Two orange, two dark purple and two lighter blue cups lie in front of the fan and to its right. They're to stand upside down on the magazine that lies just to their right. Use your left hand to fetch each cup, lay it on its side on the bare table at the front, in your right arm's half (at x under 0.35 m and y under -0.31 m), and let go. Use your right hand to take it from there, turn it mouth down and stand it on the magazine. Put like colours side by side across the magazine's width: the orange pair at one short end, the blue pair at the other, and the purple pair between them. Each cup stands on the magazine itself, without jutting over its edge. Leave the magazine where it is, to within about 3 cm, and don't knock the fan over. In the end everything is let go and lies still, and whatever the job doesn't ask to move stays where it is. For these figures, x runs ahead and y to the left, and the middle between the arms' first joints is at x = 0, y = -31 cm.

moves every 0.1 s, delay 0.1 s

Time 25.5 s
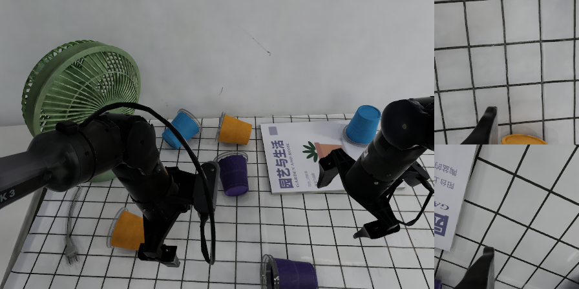C548 R548626320483599504535510407097 L479623309520598497488500401094

R488498475494507517500 L472498504500503502500
R488498477494507516500 L473498503499503502500
R489498478495506516500 L474498503499503502500
R489497480495507515500 L475498502499503502500
R490497481495507515500 L476498502499503502500
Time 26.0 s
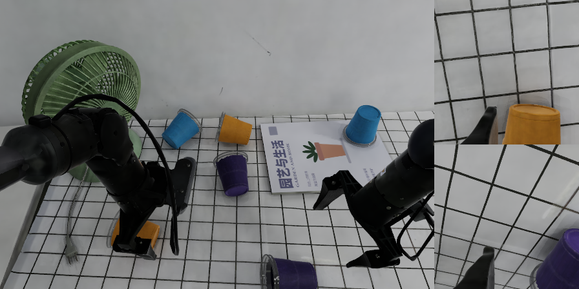C548 R543626308463593497526508404097 L470623312519598497485500401094

R490497483495507515500 L478498501499503502500
R491497484495507515500 L478499501499503502500
R491496485495507515500 L480499501499503501500
R491496487496507515500 L481499500499503501500
R492496489496506514500 L482499499499503501500
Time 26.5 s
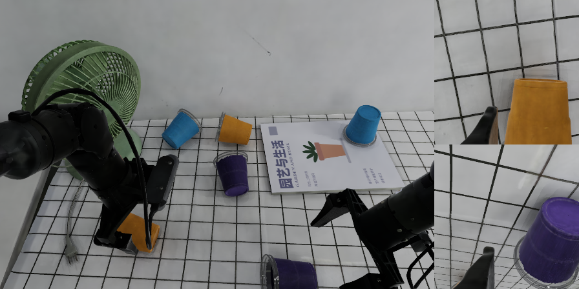C548 R539626300445584495517505402097 L463623314518598498481501402094

R493496489496506513500 L484499499499502501500
R495495493497504510500 L488499497
R495495493497504510500 L489499497498501501500
R495494493496504510500 L489499497498502502500
R495495493496503509500 L490499497498502501500
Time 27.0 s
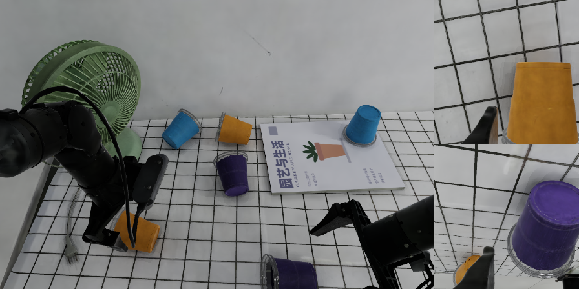C548 R537627297435576497510504401097 L459624315518598498479502402094

R495494493496503509500 L490499497
R495495493496503509500 L490499498
R495495493496504510500 L490499498498501501500
R495495493496504510500 L490499498
R496495495496503508500 L492499497
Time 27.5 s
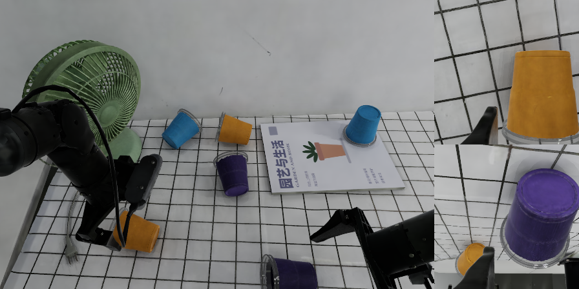C548 R535626294428570497506502400097 L456624316518598498477502403094

R496496497497502506500 L494499497
R497496499497502504500 L495499497
R498496499497501503500 L495499497
R499497499497501503500 L496499497
R498497499497501503500 L496499498
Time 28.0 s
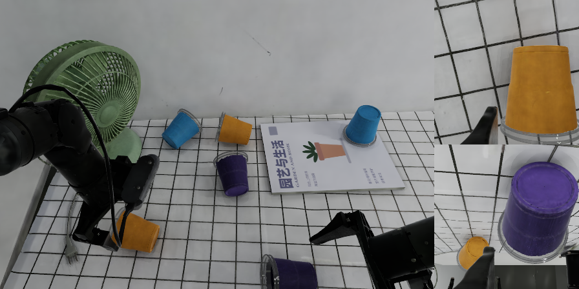C548 R535626293426567498505502400097 L455624315518598497477501403094

R499497500498501503500 L498499499
R499498500
hold
hold
hold
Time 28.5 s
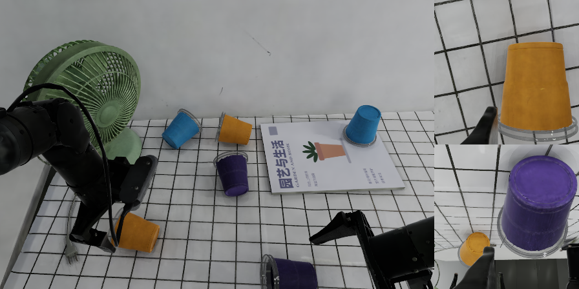C548 R534625293424565497503500400097 L455623315517598496476500403094

hold
hold
R492509508501500499500 L506514502503500499500
R484517516503499498500 L512528504507499497500
R485516518504499498500 L512529504507499497500
R485520515504500498500 L511531505506499497500
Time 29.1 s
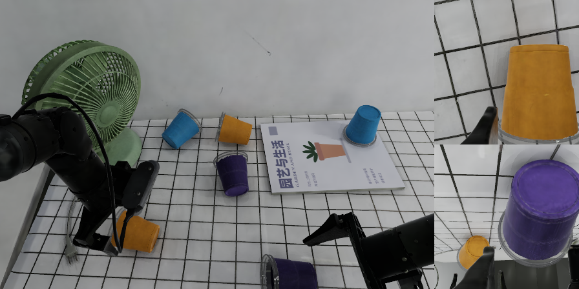C548 R531628294424565496504499400097 L455628315518598499477503403094

R483524509502500498500 L509532505505499498500
R483526504 L507532503503499499500
R486525500501500498500 L506529503
R490519499501500498491 L505522502502500500494
R493516499500500498491 L505518501501500500494
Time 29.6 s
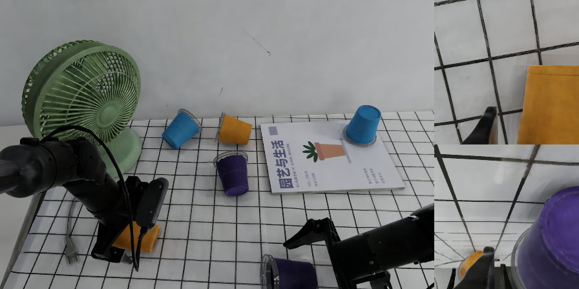C548 R525637296424565496504499400096 L457639316519598503478507403093

R496511499501500498460 L504512500501500500460
R498507500501500498460 L504508499501500499460
R499504500501500498467 L503505499501500499467
R500504499500500498484 L503505499501500499483
R500488504503498498484 L503490500501500500483
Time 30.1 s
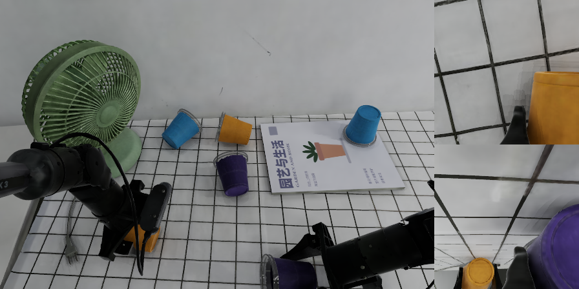C548 R524640296424565497503499400059 L458642317519598503478508403060

R500472509506497497484 L503475501502500500483
R506471522509496492490 L514473499
R512477534512494488490 L525477495500498500490
R515487534511495487490 L527486492
R517493537511495485490 L528494490498497500490
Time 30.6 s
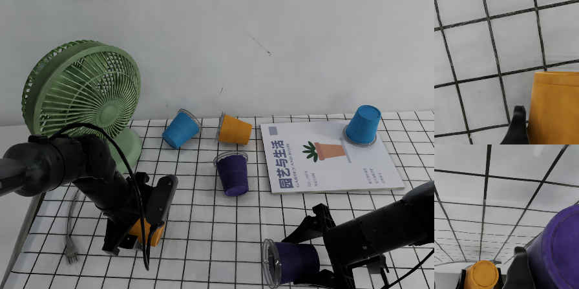C548 R525633301429571497509505401059 L463636317519598504477509403060

R520496541511496484490 L530499489497497500490
R519497539510497486490 L527500491497497500490
R519496540510496485490 L530500491497496500490
R518494543511494483490 L532500490498496500490
R514494534509495487490 L525500492499497500490
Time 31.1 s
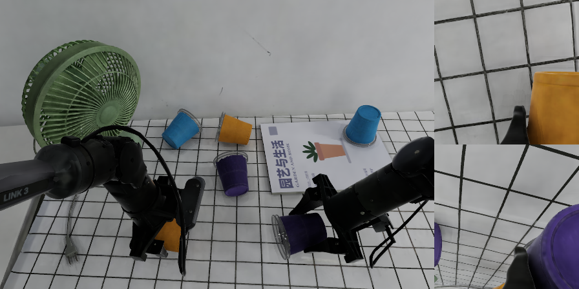C548 R531632315444583501519515403059 L474635313518598501481505402060

R514494533509494486490 L526500492499497500490
R514494535509493485490 L529500491499497499490
R517492542511493483490 L534500490499496499490
R518491544512493482490 L535500490499496499490
R513493531509495486490 L525500494500497499490
